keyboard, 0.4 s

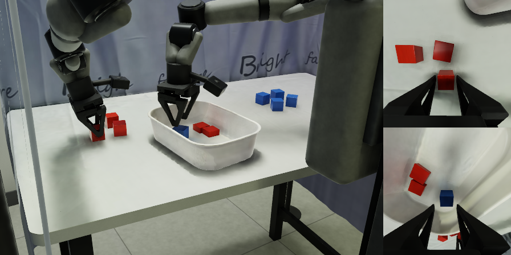R -28 331 843, -1 100 1, -39 0 -92, 47. L -229 362 852, 22 97 10, 42 0 -91, 43. Camera 390, 0 39 92, 100 0 0

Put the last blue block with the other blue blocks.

R> f26 w1
